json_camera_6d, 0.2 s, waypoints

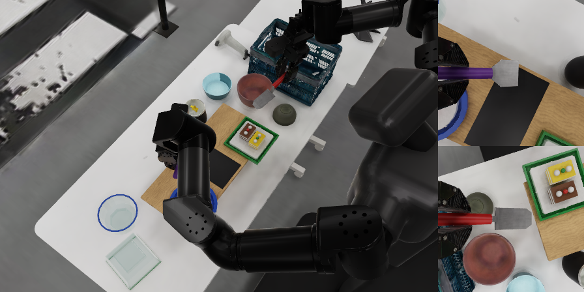R 225 -241 1432, -13 57 81, -59 -70 39, 17. L -129 64 1298, 1 34 94, 99 15 -6, 18. Camera 1332, 0 -51 -86
{"right": {"position": [0.225, -0.241, 1.432], "rotation": [-0.794, 0.432, -0.428, -0.594, -0.702, 0.393], "gripper": 0.017}, "left": {"position": [-0.129, 0.064, 1.298], "rotation": [0.163, -0.929, 0.333, 0.987, 0.152, -0.062], "gripper": 0.018}}

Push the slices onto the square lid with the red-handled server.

{"right": {"position": [0.249, -0.263, 1.435], "rotation": [-0.894, 0.282, -0.348, -0.422, -0.793, 0.440], "gripper": 0.000}, "left": {"position": [-0.106, 0.058, 1.307], "rotation": [-0.010, -0.961, 0.276, 0.999, 0.003, 0.047], "gripper": 0.000}}
